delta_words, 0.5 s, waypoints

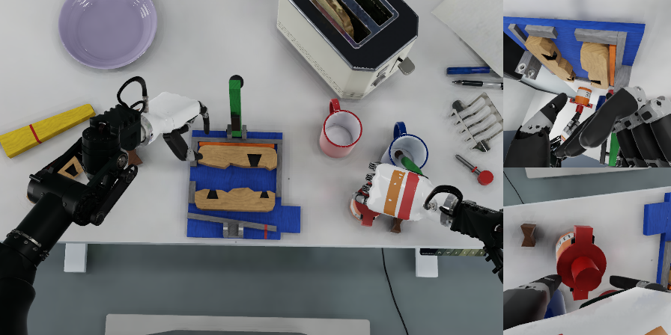R 218 1167 211, -24 97 3, -96 -24 13, 47, tips -51 99 198, -57 164 213, -54 106 159, -75 108 152, -95 111 146. L -89 1174 314, 68 64 -34, 22 27 94, 45, tips 34 104 189, 38 180 197, 42 129 142, 58 138 132, 77 145 123. Camera 1260, 0 97 22, 100 0 0

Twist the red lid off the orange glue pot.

R left 1 down 7 tipaway 0 close 47t501508498i500491500 L right 0 tipaway 0 open 6t500500500i500500500r500500500
